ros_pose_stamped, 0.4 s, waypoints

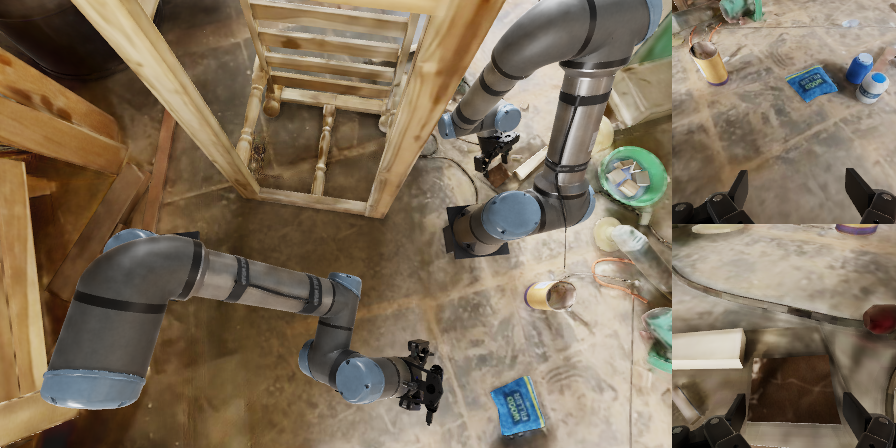R 237 -635 23, -60 -35 -72, -51 86 0, 87. L -354 -223 326, -18 -59 -79, -96 29 0, 87. Camera -151 -25 1229, 20 -1 -98, -10 -100 -1
right_pose: {position: {x: 0.2366, y: -0.6349, z: 0.0229}, orientation: {x: 0.245, y: -0.895, z: 0.098, w: 0.361}}
right_gripper: {position: 0.0872}
left_pose: {position: {x: -0.3541, y: -0.2227, z: 0.3260}, orientation: {x: 0.563, y: -0.761, z: 0.193, w: 0.259}}
left_gripper: {position: 0.0873}

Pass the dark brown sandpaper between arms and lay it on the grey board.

right_pose: {position: {x: 0.2766, y: -0.6117, z: 0.1296}, orientation: {x: 0.245, y: -0.895, z: 0.098, w: 0.360}}
right_gripper: {position: 0.0876}
left_pose: {position: {x: -0.3541, y: -0.2226, z: 0.3262}, orientation: {x: 0.563, y: -0.761, z: 0.193, w: 0.260}}
left_gripper: {position: 0.0876}
